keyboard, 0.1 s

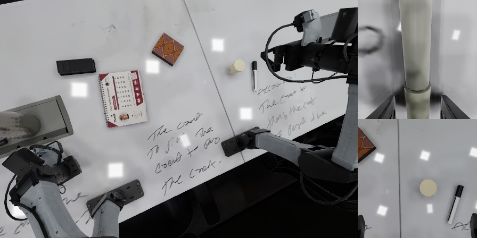R 409 467 241, -19 87 46, 94 2 35, 98. L -222 758 -128, 3 100 -2, 86 -1 51, 42. Camera 775, 22 97 7, 97 -22 0

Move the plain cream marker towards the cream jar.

L> x1
